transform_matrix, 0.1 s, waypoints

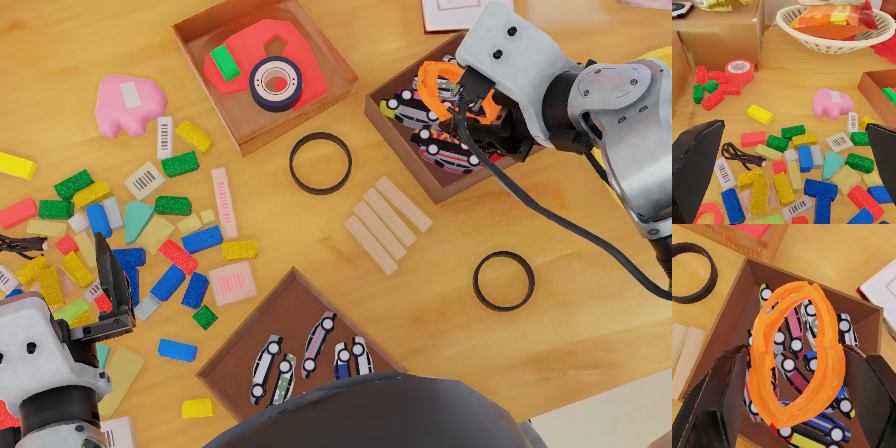R 302 -204 71, 54 36 -76, 55 -84 -1, 50. L 295 148 130, 95 -13 -28, -14 -99 -1, 82. Camera 108 1 730, 21 -9 -97, -40 -91 0
right matrix: 0.638 0.549 0.540 0.302 0.412 -0.836 0.363 -0.204 0.651 -0.009 -0.759 0.071; gripper: 0.050
left matrix: 0.276 -0.142 0.951 0.295 -0.045 -0.990 -0.135 0.148 0.960 -0.006 -0.279 0.130; gripper: 0.082

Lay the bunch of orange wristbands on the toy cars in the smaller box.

right matrix: 0.653 0.538 0.534 0.298 0.408 -0.843 0.350 -0.209 0.638 -0.010 -0.770 0.056; gripper: 0.049
left matrix: 0.275 -0.142 0.951 0.296 -0.045 -0.990 -0.134 0.148 0.960 -0.006 -0.279 0.130
